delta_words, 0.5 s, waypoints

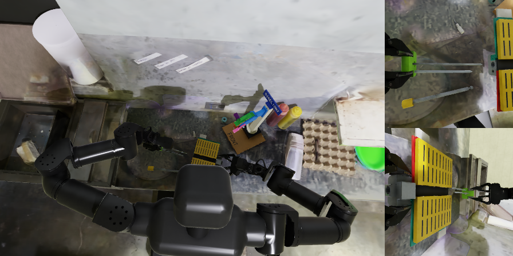R 149 1140 231, -86 44 27, 26 -10 96, 48. L -153 1116 315, 25 97 4, -29 12 -95, 24. Camera 1284, 1 94 34, 100 -1 0

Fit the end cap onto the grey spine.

R right 7 up 1 away 3 tipaway 1 cw 2 close 45 L right 18 up 2 away 10 cw 2 tipright 1 close 24
